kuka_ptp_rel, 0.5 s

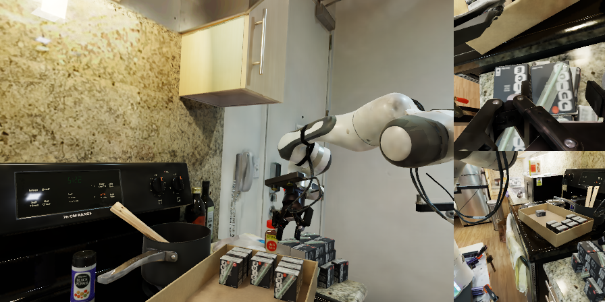R joints -32 43 -15 -68 36 77 67, 543 -309 69, -5 65 -75, 90 -29 -31, 64. Camera 330 532 325, 46 -89 0, -89 -46 5

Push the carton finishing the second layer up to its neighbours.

PTP_REL {A1 1.11, A2 -3.77, A3 -0.24, A4 -6.30, A5 -0.64, A6 2.28, A7 -1.07}
GRIP(63.8)
